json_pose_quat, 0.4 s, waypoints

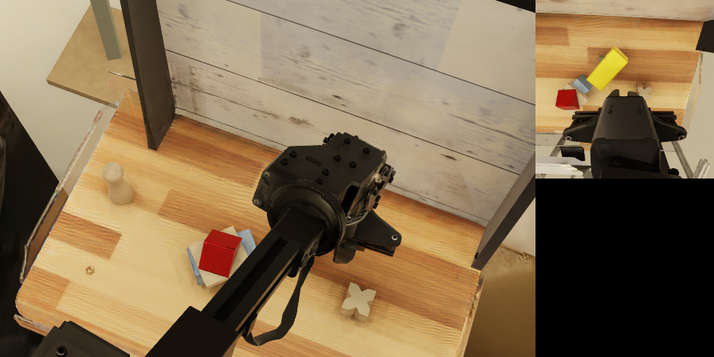R 307 -40 92, 2 0 -100, 4 -100 0, 13. Camera 61 -79 771, 38 15 -91, 37 -93 0
{"arm": {"position": [0.307, -0.040, 0.092], "rotation": [0.001, -1.000, -0.018, -0.008], "gripper": 0.013}}

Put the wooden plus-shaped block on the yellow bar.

{"arm": {"position": [0.301, -0.055, 0.081], "rotation": [-0.002, -1.000, -0.016, -0.011], "gripper": 0.044}}
